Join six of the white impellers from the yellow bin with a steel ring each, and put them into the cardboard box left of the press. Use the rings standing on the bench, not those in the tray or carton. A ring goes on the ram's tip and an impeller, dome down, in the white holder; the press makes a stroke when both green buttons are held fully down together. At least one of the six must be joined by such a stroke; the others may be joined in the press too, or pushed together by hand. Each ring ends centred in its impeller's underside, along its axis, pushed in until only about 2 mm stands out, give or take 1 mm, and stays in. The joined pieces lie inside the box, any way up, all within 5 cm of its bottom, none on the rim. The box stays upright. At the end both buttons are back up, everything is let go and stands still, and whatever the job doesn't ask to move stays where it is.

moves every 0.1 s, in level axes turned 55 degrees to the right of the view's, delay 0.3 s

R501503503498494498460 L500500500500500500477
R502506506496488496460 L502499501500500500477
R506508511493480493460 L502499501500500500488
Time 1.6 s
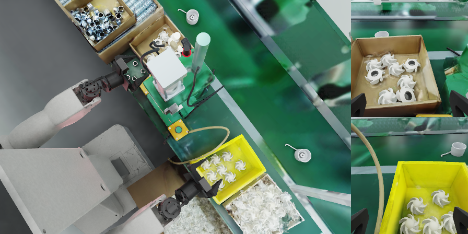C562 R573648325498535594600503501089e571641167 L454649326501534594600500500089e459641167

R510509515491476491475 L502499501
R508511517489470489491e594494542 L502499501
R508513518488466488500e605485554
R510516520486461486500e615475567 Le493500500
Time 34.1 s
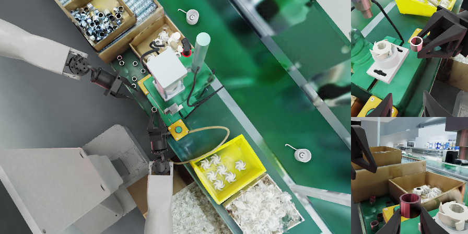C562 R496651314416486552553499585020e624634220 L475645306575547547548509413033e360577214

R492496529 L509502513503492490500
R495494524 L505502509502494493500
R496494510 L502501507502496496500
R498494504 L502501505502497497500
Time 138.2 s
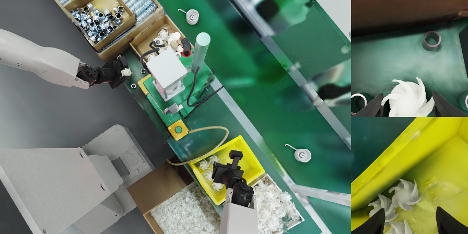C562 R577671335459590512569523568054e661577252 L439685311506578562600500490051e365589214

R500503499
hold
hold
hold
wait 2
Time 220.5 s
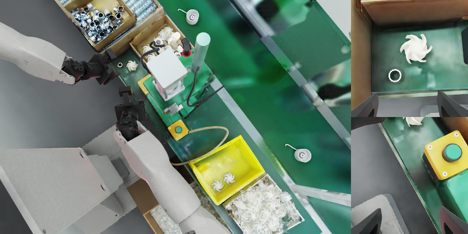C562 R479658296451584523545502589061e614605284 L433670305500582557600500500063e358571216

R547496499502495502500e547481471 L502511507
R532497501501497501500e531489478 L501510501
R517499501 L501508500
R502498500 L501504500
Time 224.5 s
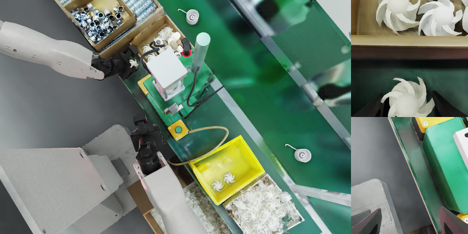C562 R504657295447582520536500593061e640594272 L435686322496584554600499508051e367592224

L498513490496500499490
L498507492496500499490
L497508492496500499490
L497508492496500500490
L498509492
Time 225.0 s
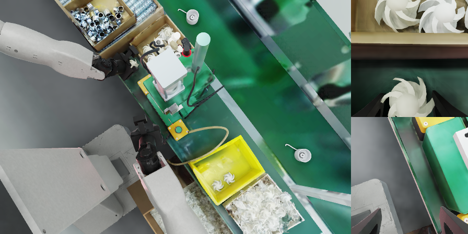C562 R504657295447582520536500593061e640594272 L435687321496584554600500508051e368593224

L498509492
L498508492
L498509492
L498508492
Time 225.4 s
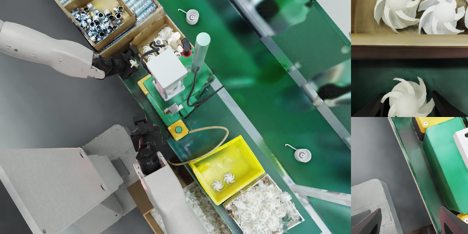C562 R504657295447582520536500593061e640594272 L435687321497585553600499508051e367593224

L498508493
L498508492
L498508492
L498508492
L498508492
L498508492
L500496493
L501484494497501501490
L511469488493508503490
L517455488493513505490
L517448501496512504490
L513448514499510502490
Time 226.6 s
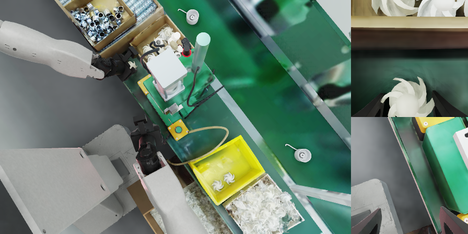C562 R504657295447582520536500593061e640594272 L436686317497588547600500506051e367591224

L505456534503504499490
L497463548506499497490
L494471548506498497490
L496476540505498497490
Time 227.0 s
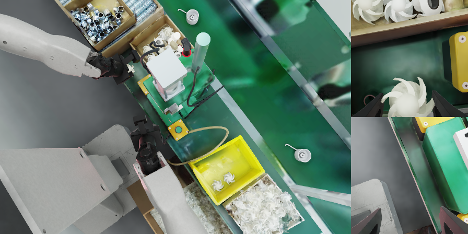C562 R504657295447582520536500593061e640594272 L443670315501592539599504490051e365586227

L500483527504499497490
L500487520503499498490
L500491513
L500492511502500499490
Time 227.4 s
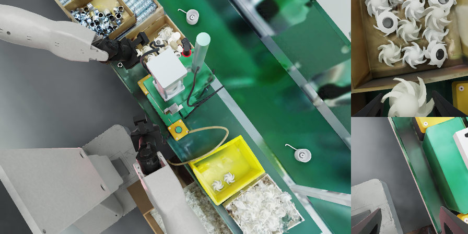C562 R504657295447582520536500593061e640594272 L439660331502589545600502493051e365585231

L501493508
L500494506
L500494504
L500494504
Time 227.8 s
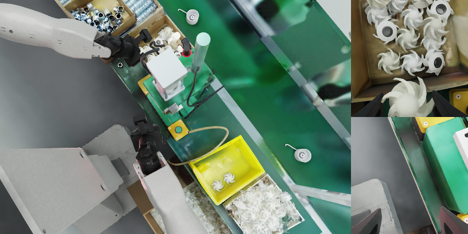C562 R504657295447582520536500593061e640594272 L439659334503589545600500493051e366585232

L500494504
L500495505
L500496504
L501497502
L500498501
hold
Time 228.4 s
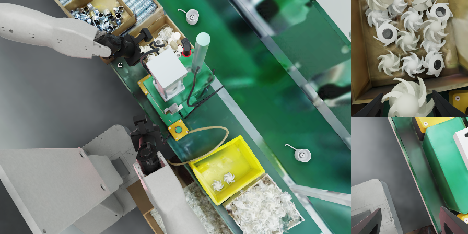C562 R504657295447582520536500593061e640594272 L439658335503589546600500493051e366585233

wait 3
L495505510501497500490
L490510519502494500490
L485518531502490500490
L484523536502488500490
L490533529502490500490
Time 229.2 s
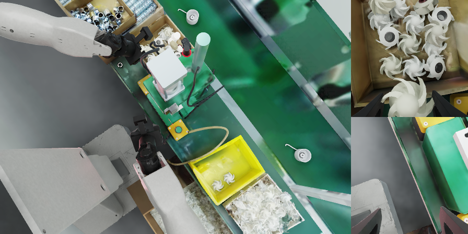C562 R504657295447582520536500593061e640594272 L438658337502588547600500495051e366586233

L496540518501494500490
L500537507
L503532500
L502523497
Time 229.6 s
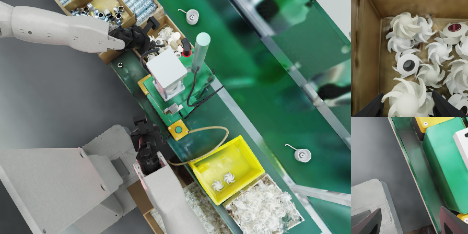C562 R504657295447582520536500593061e640594272 L431667350495586551600500509051e371594238

L501515499
L500511498
L500508499
L501506498500500500514
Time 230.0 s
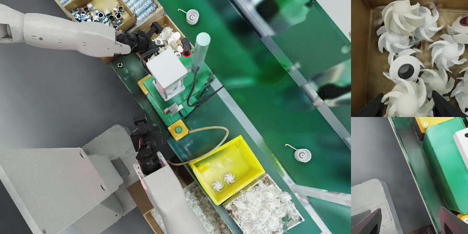C562 R504657295447582520536500593061e640594272 L432678351495587550599500510051e375599239

L502504498500500499511
L501503498500500499510
L500503498
L500503498
